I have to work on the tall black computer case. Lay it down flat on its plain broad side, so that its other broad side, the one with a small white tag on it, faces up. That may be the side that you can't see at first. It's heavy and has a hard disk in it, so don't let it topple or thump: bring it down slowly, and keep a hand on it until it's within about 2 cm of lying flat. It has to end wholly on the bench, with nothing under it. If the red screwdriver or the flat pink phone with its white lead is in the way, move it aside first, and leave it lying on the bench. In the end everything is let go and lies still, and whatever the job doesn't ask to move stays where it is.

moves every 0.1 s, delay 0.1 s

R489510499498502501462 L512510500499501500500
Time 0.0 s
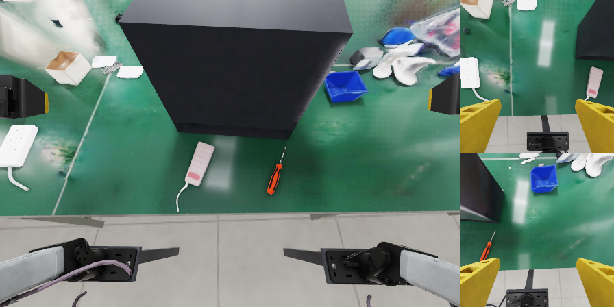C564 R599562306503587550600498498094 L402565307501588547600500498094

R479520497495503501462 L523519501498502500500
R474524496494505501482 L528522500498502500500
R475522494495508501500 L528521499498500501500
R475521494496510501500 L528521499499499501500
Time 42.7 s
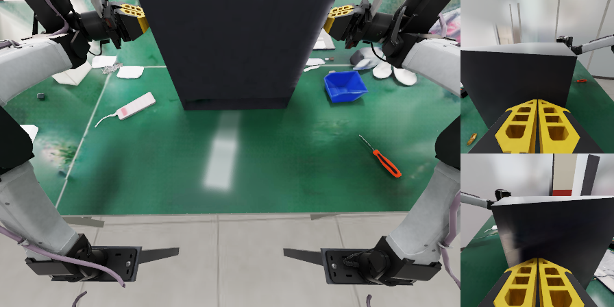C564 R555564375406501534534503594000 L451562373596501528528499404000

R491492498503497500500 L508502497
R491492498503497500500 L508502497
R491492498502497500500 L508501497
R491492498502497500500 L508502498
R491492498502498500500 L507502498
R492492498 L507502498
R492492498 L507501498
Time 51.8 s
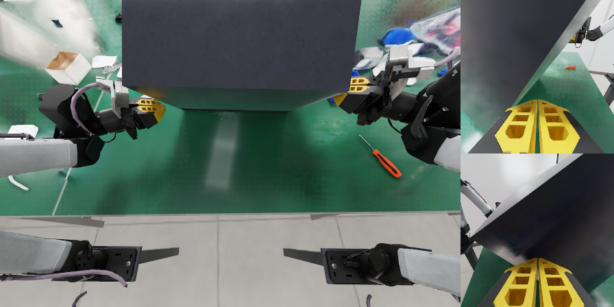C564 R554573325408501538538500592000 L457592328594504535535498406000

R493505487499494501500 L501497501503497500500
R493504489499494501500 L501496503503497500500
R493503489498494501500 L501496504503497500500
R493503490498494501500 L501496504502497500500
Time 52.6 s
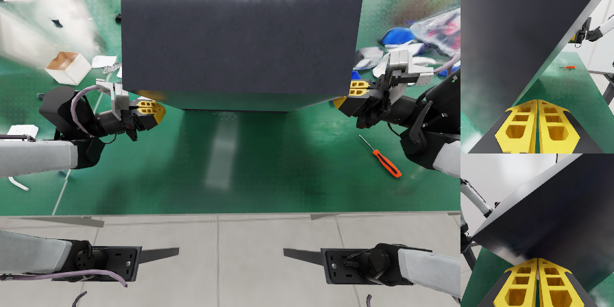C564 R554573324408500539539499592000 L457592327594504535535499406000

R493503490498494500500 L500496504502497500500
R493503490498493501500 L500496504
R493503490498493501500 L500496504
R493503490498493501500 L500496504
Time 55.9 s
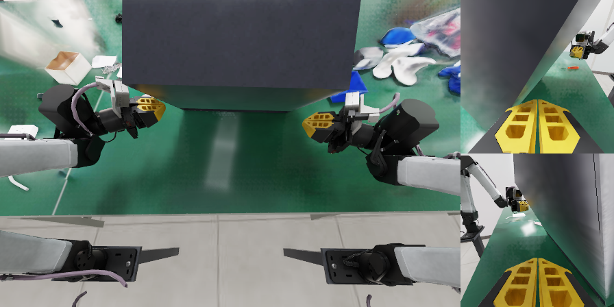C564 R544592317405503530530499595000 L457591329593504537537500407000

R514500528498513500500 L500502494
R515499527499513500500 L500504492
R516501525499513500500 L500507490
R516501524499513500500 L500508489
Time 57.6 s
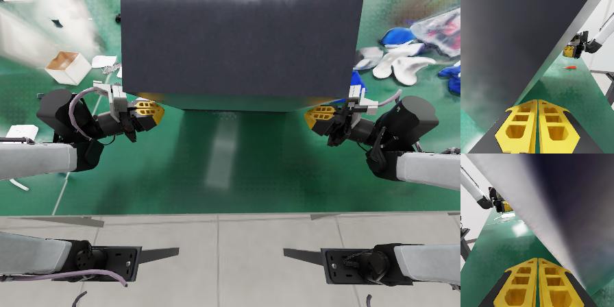C564 R546592323408503540540499592000 L456592326593503536536502407000

L500503500
L500503500
L500503500
L500502500
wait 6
R501504496 L500504496
R501506492501501499500 L500507491
R500511484501499499500 L500511485501501501500
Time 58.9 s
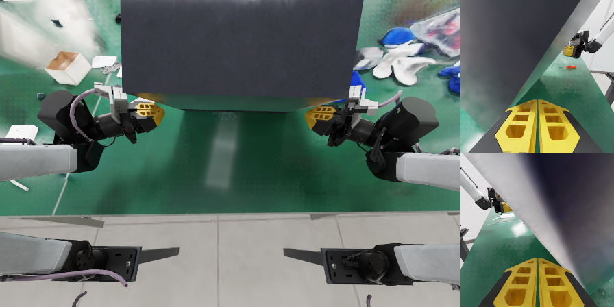C564 R547593323409503541541499591000 L456593326593503536536501407000

R498513479502497498500 L499511482503502501500
R497513477503494498500 L500511480505504502500
R497512478505493497500 L500512479505506502500
R496511479506491496500 L500511480506508503500
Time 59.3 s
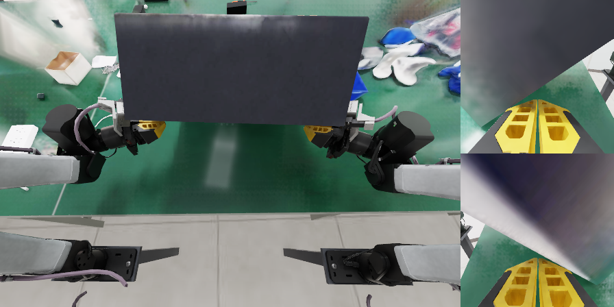C564 R547599318409504541541502591000 L456598320594505535535499406000

R496511479507489496500 L501511480507510503500
R495511479508488496500 L502511480507511503500
R494512479509487496500 L503512480508512503500
R493511480509488497500 L503511482508511503500
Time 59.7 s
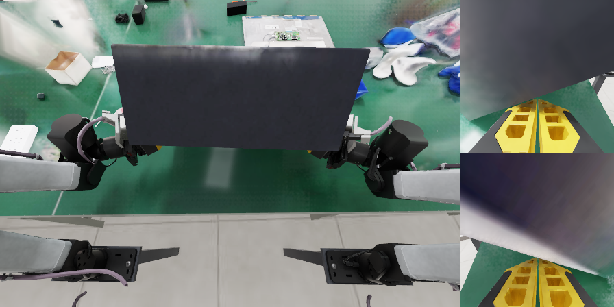C564 R548606311407508535535501594000 L456606313596508529529499404000

R491510481510489497500 L504510484510509502500
R491507484510490498500 L505507487511508502500
R490505485510490499500 L506505489511508501500
R490502488510490500500 L507502491511508500500
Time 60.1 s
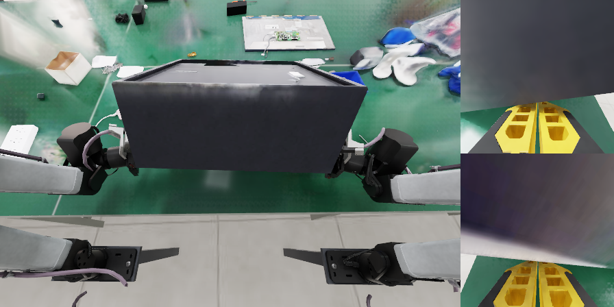C564 R548613307406511532532501595000 L455613308596511524524498403000

R490500490510490500500 L508500493512508499500
R491499493510490501500 L509498495511509499500
R492497495511490501500 L510497497511509499500
R493497496511490502500 L511496499511509498500
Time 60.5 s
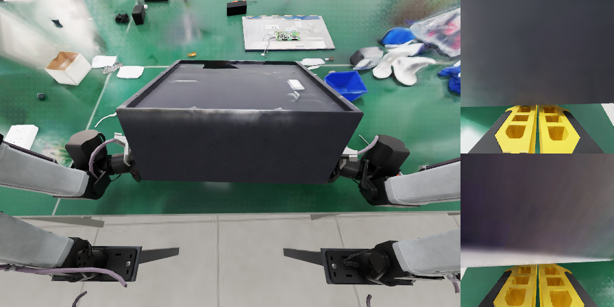C564 R548619306407514533533501594000 L456619306597513522523498403000

R494495497511490502500 L512495500512509498500
R494495497510490503500 L512494501511508498500
R494493498510490503500 L512493501511507498500
R493492499510490503500 L511492503511507498500
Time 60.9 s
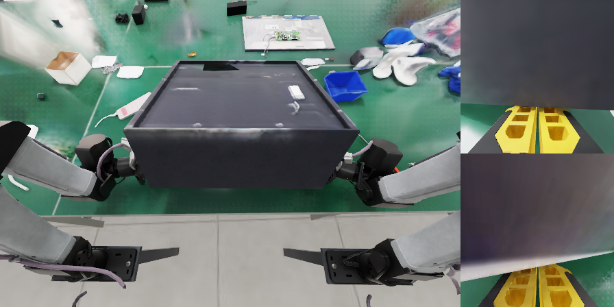C564 R549624307408515535536502593000 L457624305597513521522497402000

R493492500509489504500 L511492503510507498500
R493491501510489504500 L511490503511506497500
R493490503510489504500 L510489504512506497500
R493490505509489504500 L510489503510507497500
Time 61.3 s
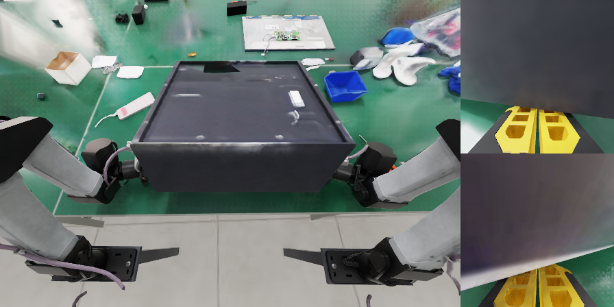C564 R550629308408516537538502593000 L458629305596515523524496403000

R493491506508490504500 L510490503510507497500
R492490508508490504500 L509489503511507497500
R492491509507490505500 L509490503510507497500
R492488507507490505500 L508487503509508497500
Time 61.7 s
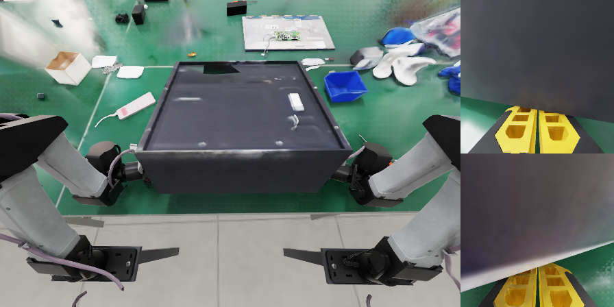C564 R551632309408516537537502593000 L458632305596516524525496403000

R492489507506491504500 L508487503508508496500
R492488508505491504500 L508486504508508496500
R492489509505492504500 L508488504507508496500
R491490509505492504500 L507489504506507496500
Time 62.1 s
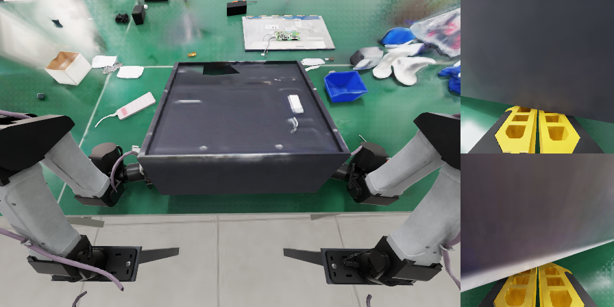C564 R551634310408516536537502593000 L458634305596516524525497403000

R491492507503493503500 L507491504504506496500
R491495507501494503500 L507494504502505497500
R491494506501494503500 L506494504502505497500
R491494505500494503500 L506493504502504497500
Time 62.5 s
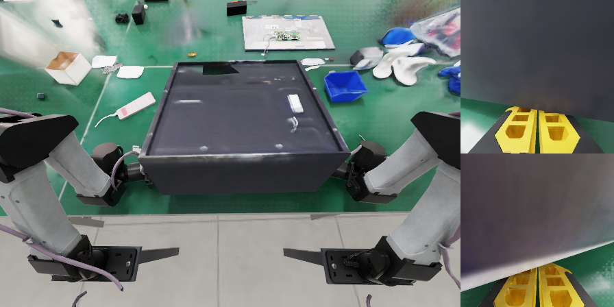C564 R551634312408514536536500593000 L459634305596515523524498403000

R491495505500495503500 L506492504502504497500
R491494504500495503500 L506492504502504498500
R491495504500495503500 L506492504503504498500
R491495504499494502500 L505492504503504498500
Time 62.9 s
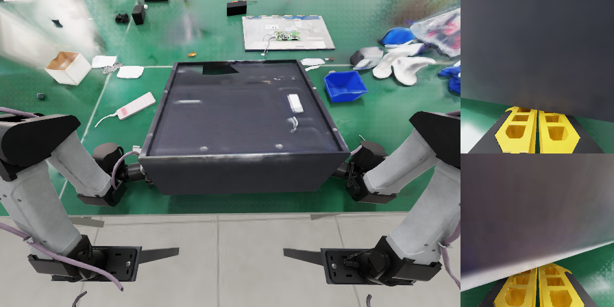C564 R551634312408514536536499593000 L459634305596515523523497403000

R491495504499494502500 L505492504503503498500
R491494504500494502500 L505492504503503498500
R491495504501495502500 L504493504503503499500
R491495503501495502500 L504494504503502499500
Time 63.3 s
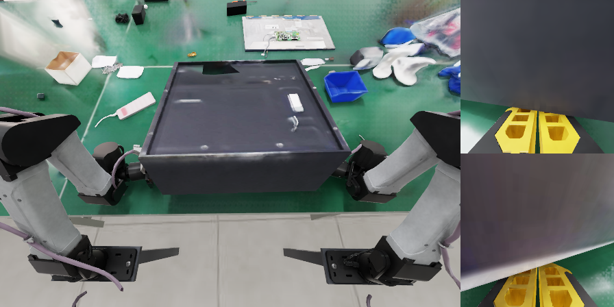C564 R551634312407514535535501593000 L459634305597514522522496403000

R491495503501495502500 L503493503504502499500
R491495503501495502500 L503494503504502499500
R491495503501495502500 L503494503504502499500
R491495503500495501500 L503494503504502499500
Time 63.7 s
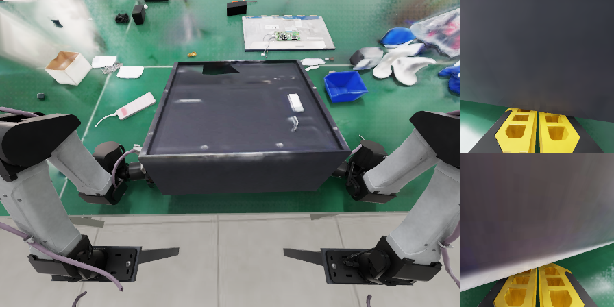C564 R551634312407513535535501593000 L459634305597514521522496402000

R491495503500495501500 L503494503504502499500
R491495503501495501500 L503494503504502499500
R491495503501495501500 L503494503504502499500
R491495503501495502500 L503494503504502499500
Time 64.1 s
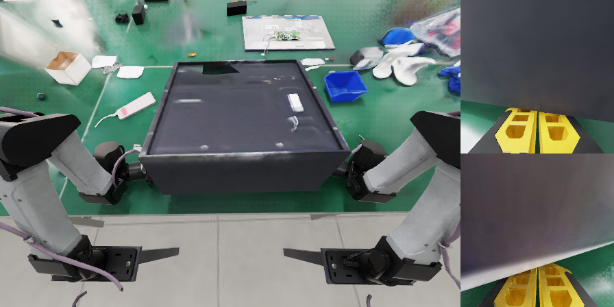C564 R551634312407514535535501594000 L459634305597514521522496402000

R492495502500498500500 L502495502504501501500
R493496500499500499500 L500497500503500502500
R494497500499499496500 L499498500503500504500
R495499500498497494500 L498499501503500506500
R495499500499494493500 L497500501503500508500
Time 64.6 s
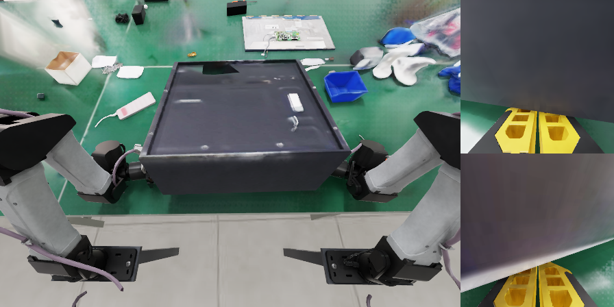C564 R552635312408517536537502593000 L459634305596517520521495402000

R495498500501491493500 L496501501504500509500
R497499500502491493500 L494501501504500509500
R499499501503492493500 L493502502505500509500
R501499502503493493500 L492502502506501509500
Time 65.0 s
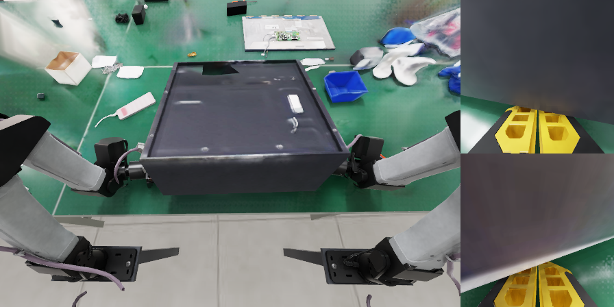C564 R552637312409528530532504595000 L458636305594527519522492403000

R503500503502493493500 L491502502506501509500
R505499504502494493500 L490501503506501508500
R507499505503494494500 L489501503506500508500
R507498505502495495500 L489500504505500508500
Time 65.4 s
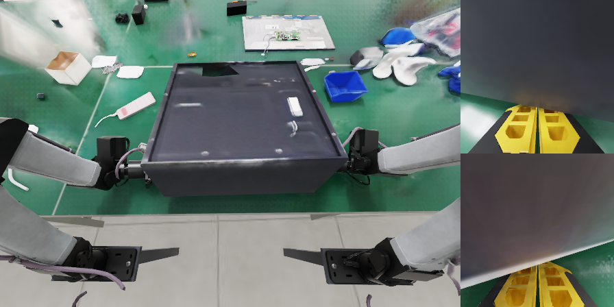C564 R553638311410537523526502597000 L457638304592536517520494402000

R508496505502495495500 L488499504503499507500
R509496505501496496500 L487498505504499506500
R509496505502496496500 L486498505504498506500
R507496504503496497500 L485497505502497505500
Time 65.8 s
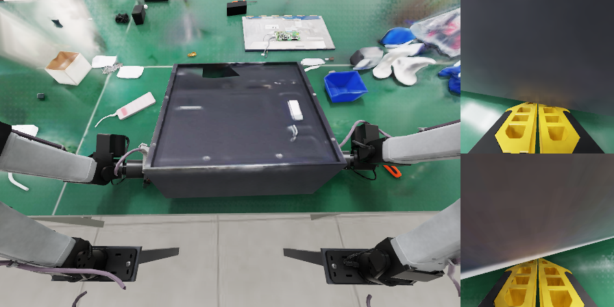C564 R556639311412543519522504597000 L455638303589542515518497402000

R505497503504496498500 L484497506501497504500
R505497502504497500500 L485497507502497503500
R505497499503497501500 L485497507503498502500
R506497498502497502500 L485499504503499501500
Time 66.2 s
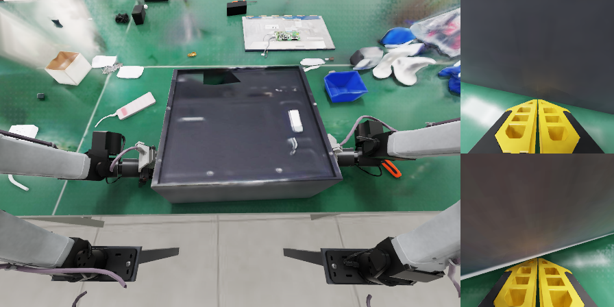C564 R559639313414548518521501598000 L452638304588546516520496402000

R506497498501497503500 L484499503504499501500
R506496498502497504500 L484499502504500500500
R506496498502497504500 L484499501504500500500
R507494499502497504500 L483496501504501499500
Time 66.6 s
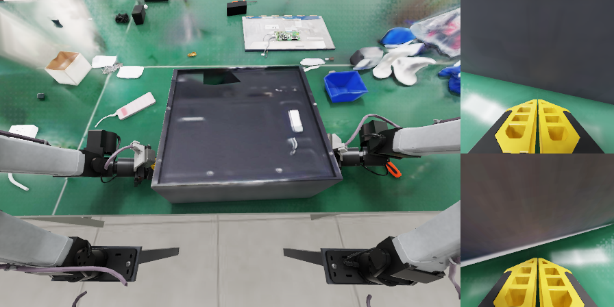C564 R563639313415549518521501598000 L448638305586547517522496402000

R508493499503497505500 L483494501504501499500
R509477500504497505540 L482479501505501499540
R508462501504498505540 L482465501506501499540
R505448505507498505540 L484452504509501499540
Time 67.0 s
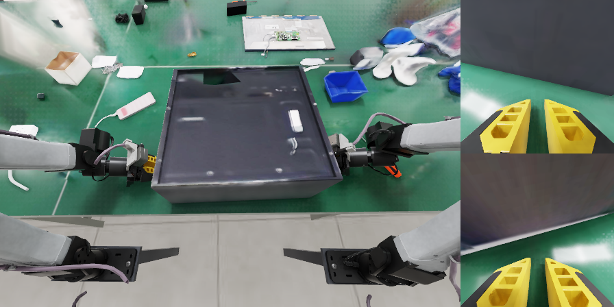C564 R568638311415551515521507598027 L443635303586548515522491403028

R503437509511498505540 L487448507511501499540
R500433510511498506540 L490448506509501499540
R499434509510498506527 L492449504507500499527
R497435508509499506511 L492449504507500499511
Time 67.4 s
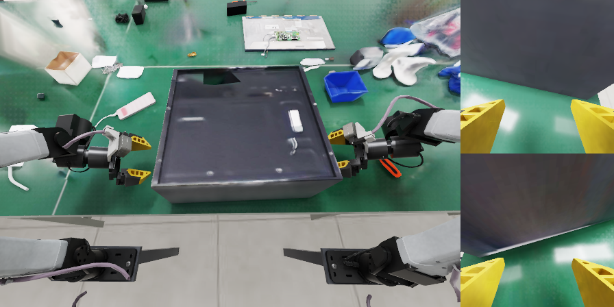C564 R571623311415552513520507598087 L441619304586548516521494402087

R497435507510499506500 L492449504506500499500
R496450506509500507500 L493466504506499499500
R494467506509500507500 L494483504506499499500
R492479504506500507500 L495495500503499498500
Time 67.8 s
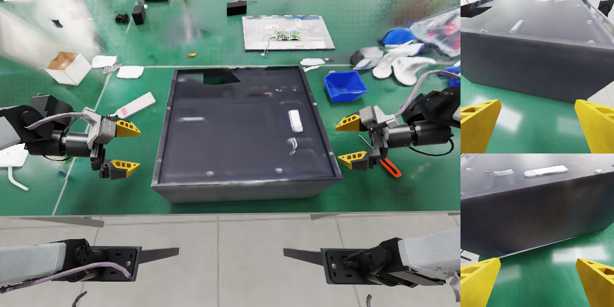C564 R573610312416552514519504598093 L440606305586547517520498402093

R491480503505500508500 L495497500
R491480503505500508500 L496497500
R491480503505500508500 L496497500
R492481505506500507500 L497497500
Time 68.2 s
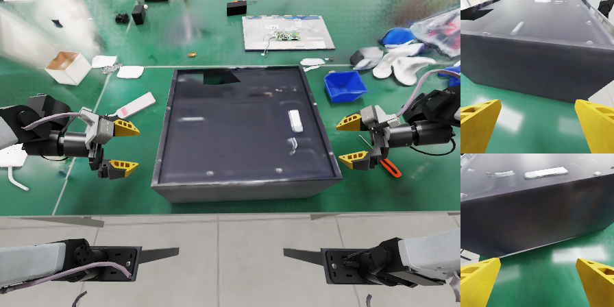C564 R573609312415552514519504598093 L439605305587547518521499402093

R493484505506500507500 L498498500
R495488503504501506500
R496493502502501504500
R497496501
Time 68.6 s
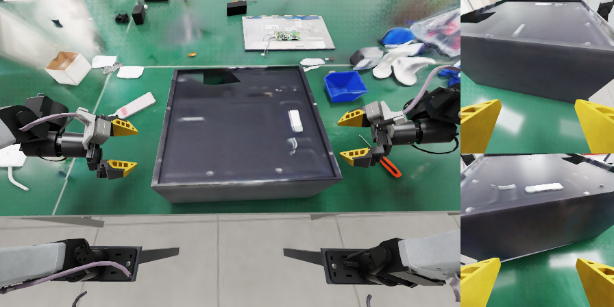C564 R572605313413547517519500598093 L438604305587545519521500402093

hold
R499502499
R500502499
R500503499
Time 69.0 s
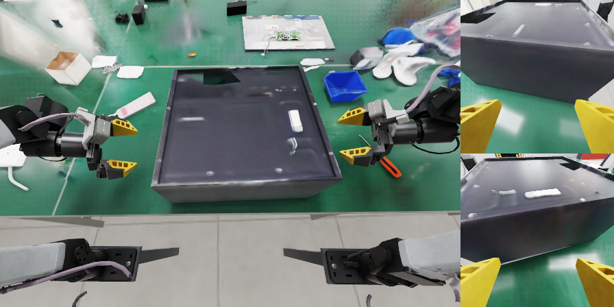C564 R571604313413545518520499598093 L438604305587545519521500402093

R499503499
R499502499
R500502499
R500502499
R500502499
R500502499
R500502498
R500502498
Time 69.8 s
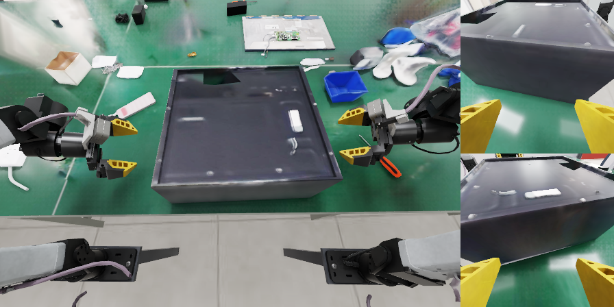C564 R571604313413545518520500598093 L438604305587545519521500402093

R500502499
hold
hold
hold
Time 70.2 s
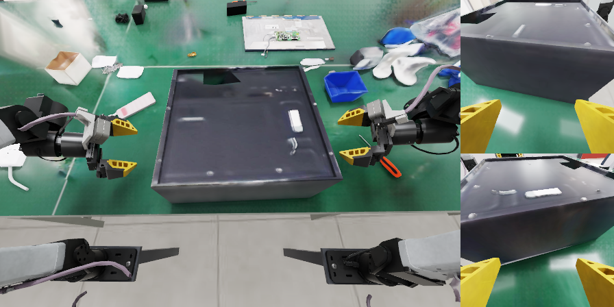C564 R571604313413545518520500598093 L438604305587545519521500402093

hold
hold
hold
hold
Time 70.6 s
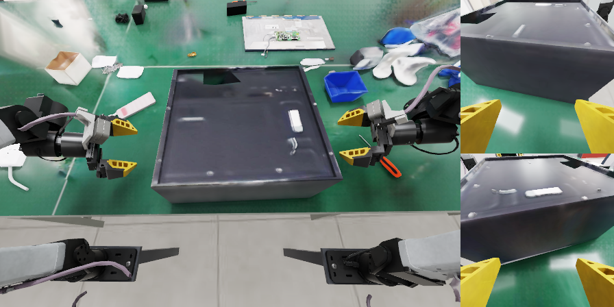C564 R571604313413546518520500598093 L438604305587545519521500402093

done
